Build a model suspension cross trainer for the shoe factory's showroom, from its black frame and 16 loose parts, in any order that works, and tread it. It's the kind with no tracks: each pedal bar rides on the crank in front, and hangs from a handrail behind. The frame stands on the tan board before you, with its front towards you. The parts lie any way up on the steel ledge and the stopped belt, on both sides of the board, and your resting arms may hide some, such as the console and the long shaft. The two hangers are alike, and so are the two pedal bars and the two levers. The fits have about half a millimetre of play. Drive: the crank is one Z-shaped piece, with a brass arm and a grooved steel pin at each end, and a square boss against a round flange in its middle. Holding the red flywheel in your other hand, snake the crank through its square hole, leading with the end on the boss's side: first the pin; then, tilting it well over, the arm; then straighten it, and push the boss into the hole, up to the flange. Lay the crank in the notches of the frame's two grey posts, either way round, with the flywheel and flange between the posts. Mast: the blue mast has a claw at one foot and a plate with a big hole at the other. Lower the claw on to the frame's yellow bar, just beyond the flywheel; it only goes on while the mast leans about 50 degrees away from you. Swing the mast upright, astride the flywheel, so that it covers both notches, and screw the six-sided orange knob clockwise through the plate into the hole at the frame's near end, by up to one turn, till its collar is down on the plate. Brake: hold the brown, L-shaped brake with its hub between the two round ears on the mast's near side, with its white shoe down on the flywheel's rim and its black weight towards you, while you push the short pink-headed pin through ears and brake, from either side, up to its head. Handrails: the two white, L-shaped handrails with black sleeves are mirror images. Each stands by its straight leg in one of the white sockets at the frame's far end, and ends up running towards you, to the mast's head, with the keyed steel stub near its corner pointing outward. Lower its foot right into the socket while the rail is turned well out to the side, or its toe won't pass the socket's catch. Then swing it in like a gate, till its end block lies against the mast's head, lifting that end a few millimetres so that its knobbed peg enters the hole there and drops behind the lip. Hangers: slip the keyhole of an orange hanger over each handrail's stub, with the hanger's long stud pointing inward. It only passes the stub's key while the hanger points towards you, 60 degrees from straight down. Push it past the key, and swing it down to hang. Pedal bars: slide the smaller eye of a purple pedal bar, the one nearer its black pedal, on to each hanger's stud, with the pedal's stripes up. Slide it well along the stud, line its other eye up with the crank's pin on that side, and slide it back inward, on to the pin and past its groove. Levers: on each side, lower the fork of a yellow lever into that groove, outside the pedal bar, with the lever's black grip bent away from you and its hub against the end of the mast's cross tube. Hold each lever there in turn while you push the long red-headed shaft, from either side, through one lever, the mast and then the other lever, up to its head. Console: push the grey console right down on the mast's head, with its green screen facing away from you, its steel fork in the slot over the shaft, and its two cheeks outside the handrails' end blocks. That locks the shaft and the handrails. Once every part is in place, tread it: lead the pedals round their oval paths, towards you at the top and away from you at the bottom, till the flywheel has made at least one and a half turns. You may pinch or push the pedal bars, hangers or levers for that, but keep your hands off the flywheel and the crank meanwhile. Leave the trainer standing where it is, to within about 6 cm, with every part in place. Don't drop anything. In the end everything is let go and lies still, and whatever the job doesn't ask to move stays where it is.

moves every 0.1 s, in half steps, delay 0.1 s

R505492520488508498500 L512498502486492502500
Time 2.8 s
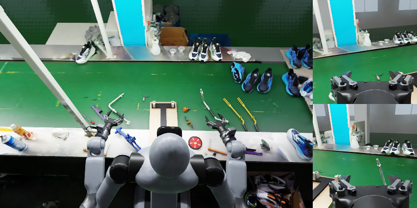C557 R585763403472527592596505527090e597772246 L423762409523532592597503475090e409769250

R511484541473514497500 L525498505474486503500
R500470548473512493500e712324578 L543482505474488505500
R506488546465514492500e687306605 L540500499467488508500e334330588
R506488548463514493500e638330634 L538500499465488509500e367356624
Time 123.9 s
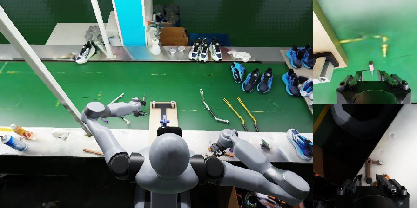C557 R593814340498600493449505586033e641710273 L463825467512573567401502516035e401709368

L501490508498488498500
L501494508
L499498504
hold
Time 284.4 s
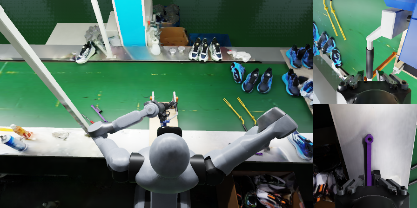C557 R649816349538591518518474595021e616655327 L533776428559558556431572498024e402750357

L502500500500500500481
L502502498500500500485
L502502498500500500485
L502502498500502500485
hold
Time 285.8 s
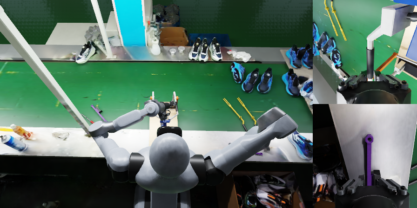C557 R649816349538591518518474595021e616655327 L534775429560558555431573497016e403750357

L498500502
L498500502
L496500502
L496498502
L498498502
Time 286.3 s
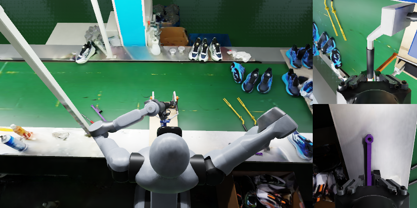C557 R649816349538591518518474595021e616655327 L534775429559559555431573497016e403750358

hold
L496500502
L496500502
hold
L498498502
L498498502
L498500502
hold
L497498504500502500490
L497498504498506498490
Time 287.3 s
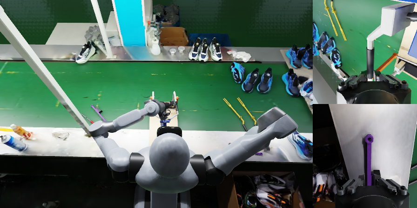C557 R649816349538591518518474595021e616655327 L534775429560559555431573497016e403750358

L495498505
L493498505500504500490
L492500503
L493500505502504500490
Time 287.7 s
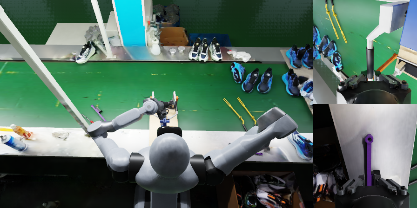C557 R649816349538591518518474595021e616655327 L533775429562559552432573499016e401749357

L493498505502506500490
L491498505
L490502503
L494504501
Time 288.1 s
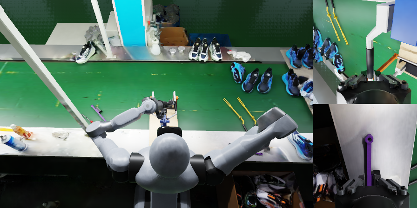C557 R649816349538591518518474595021e616655327 L533775429564558550432573502016e400748356

L496504501502500502490
L496506501
L496506501
L496506501
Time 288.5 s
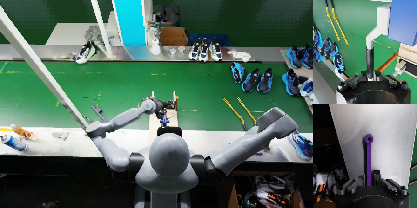C557 R649816349538591518518474595021e616655327 L533775429564558550432573502016e400748356

L496506501
L496506501
L496506501
L496504501
L496504501
L496504501
L496504501
L496504501
L496504501
L496504501
L498504500
L498504500
L498504500
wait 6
L498504500
L498504500
L498504500500500500514
L498504500500500500513
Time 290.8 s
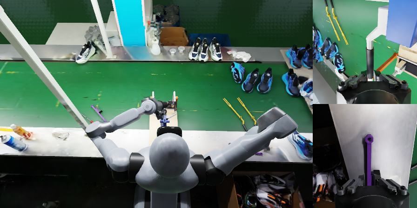C557 R649816349538591518518474595021e616655327 L532775429564558551432573503016e399748356

L500504500500500500511
L504498499
L506496499
L506496499
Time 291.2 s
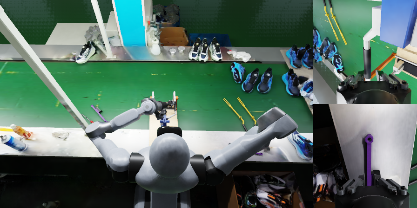C557 R649816349538591518518474595021e616655327 L531776429563558551431573503028e399748355

L506496499
L495486491
L486476484
L468460470
L457448461
L473458475
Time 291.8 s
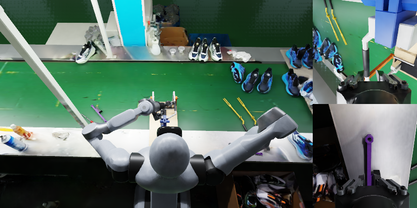C557 R649816349538591518518474595021e616655327 L527773426563559550431573502029e395747353

L501472490
L510486497
L508486497
L508486497
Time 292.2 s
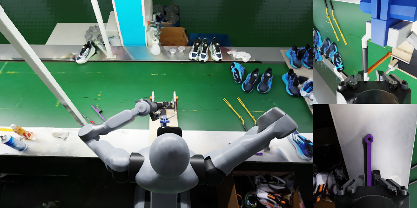C557 R649816349538591518518474595021e616655327 L523770423563559551431572502029e391744350

L508486497
L508486497
L508486499
L506490499
L506494499
L506494499
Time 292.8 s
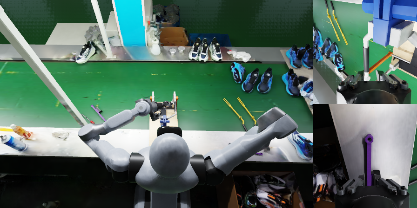C557 R649816349538591518518474595021e616655327 L523769423563558551431573502029e392744350

L504494499
L504494499
L504494499
L504494499
L504494499
L504494499
L504496499
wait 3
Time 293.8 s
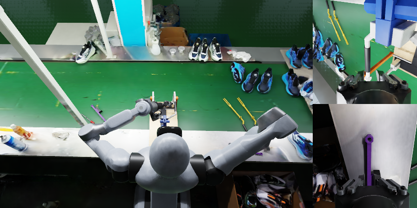C557 R649816349538591518518474595021e617656328 L524769423564558551432573503029e392744350

hold
R511526509
R524552517
R522548513
R519540510
R519544510
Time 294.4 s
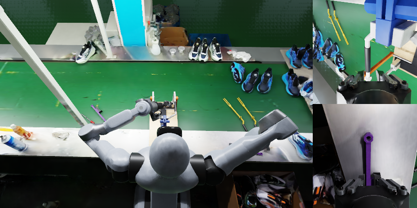C557 R653823351538591518518473595021e622663329 L524768423564558551432573503029e392744350

R515536506
R511522505
R504512503
R502508500
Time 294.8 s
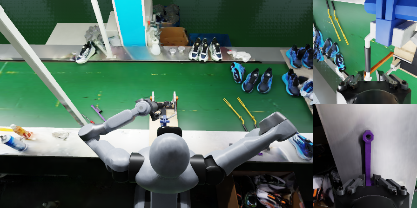C557 R655829353538591518518473595021e625669330 L524768423564558551432573503029e392744350

R500504498e496504513
R499504496e496502513
R500502498498500500479
R500502500500500500479
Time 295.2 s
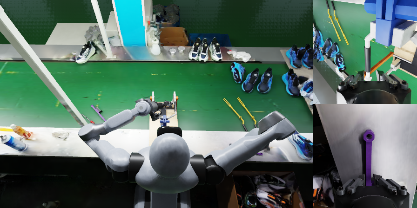C557 R656830353538591518518474595021e625670331 L524768423564558551432573503029e392744350

R500500500500500500489
R500502498500500500489
R500502498500500500489
R499490496
R499480496
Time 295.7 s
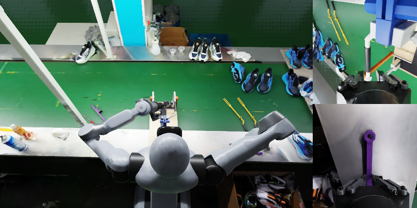C557 R656830353538591518518474595012e624669331 L524768423564558551432573503029e392744350

R498462500
R498450498
R498440496
R497438494
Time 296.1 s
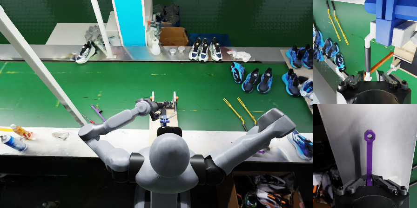C557 R656821353538591519517473595012e620662331 L524768423564558551432573503029e392744350

R498464496
R498490496
R495502495
R498502496
